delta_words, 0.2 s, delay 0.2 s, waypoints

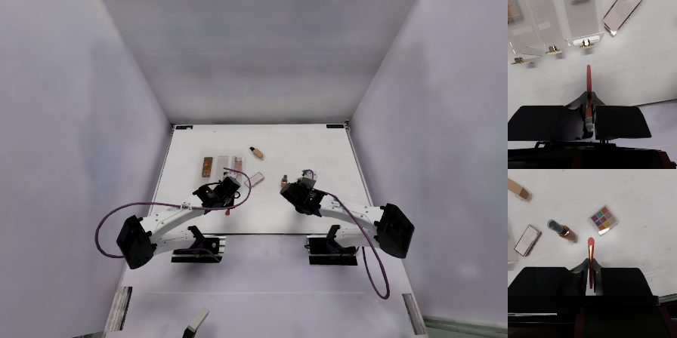R 189 869 415, 16 62 77, 96 9 -27, 8. L -132 866 374, 12 84 54, 98 -2 -18, 9. Camera 966, -2 84 54, 100 2 0

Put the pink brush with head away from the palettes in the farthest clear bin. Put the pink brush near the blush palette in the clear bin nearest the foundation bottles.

R left 50 up 120 away 20 tipaway 1 ccw 3 tipright 4 close 8 L left 40 up 90 away 90 tipnear 2 cw 4 tipleft 1 close 9
